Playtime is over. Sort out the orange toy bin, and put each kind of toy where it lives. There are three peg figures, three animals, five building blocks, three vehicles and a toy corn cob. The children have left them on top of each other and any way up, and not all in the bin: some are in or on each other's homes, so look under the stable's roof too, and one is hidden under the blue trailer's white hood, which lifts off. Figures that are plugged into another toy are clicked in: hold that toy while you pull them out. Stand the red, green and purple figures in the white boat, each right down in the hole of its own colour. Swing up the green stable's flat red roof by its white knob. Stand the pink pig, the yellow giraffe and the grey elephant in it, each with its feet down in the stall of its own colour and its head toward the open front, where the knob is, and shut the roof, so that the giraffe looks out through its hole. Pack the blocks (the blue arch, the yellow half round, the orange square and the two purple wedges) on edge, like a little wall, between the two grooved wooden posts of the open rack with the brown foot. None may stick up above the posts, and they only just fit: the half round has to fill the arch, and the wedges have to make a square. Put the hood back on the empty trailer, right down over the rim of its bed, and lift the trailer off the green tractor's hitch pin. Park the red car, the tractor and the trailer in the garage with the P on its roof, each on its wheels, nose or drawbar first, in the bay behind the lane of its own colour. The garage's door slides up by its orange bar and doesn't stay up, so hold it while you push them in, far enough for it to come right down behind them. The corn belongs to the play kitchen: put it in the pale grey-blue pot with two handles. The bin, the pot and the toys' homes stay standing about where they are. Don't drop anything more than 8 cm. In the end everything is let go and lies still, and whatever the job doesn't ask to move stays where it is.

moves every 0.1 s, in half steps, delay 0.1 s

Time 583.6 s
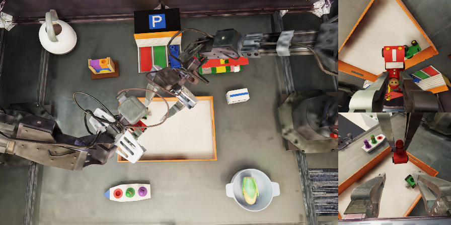C577 R482657286444550435426503567055 L472655273534587534430500571017

R483488486
R484490485
R484488485
R483488486
R480486489
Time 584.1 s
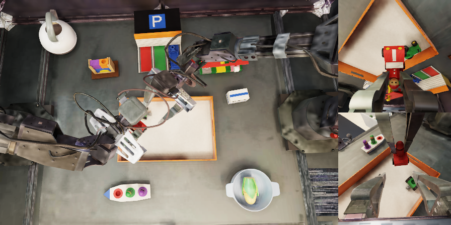C577 R481658284444550435426503567055 L472656273534588534430499572017

R482484491
R486484492
R488484493
R489484491
R489484491
R491484493
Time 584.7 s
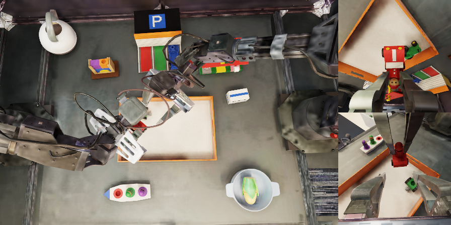C577 R479658284444550435425503567055 L472656273534588534430499572017

R492486494
R494488498
R497492498
R498494499
R500494500
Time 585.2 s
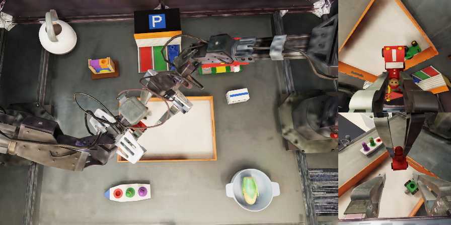C577 R478657283443550434425502566055 L472656273534588534430499572017

R499494502
R499494502
R500494500
R500496500
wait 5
R500502497
R494506498502498501500
R486514489503496502500
R478518483503494502500
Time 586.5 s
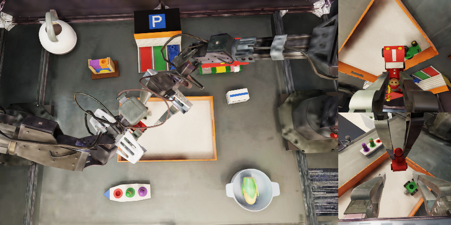C577 R478656283443549435425500566055 L472656273534588534430499572017

R484524485
R486528486
R487528487
R487528487
R490526487
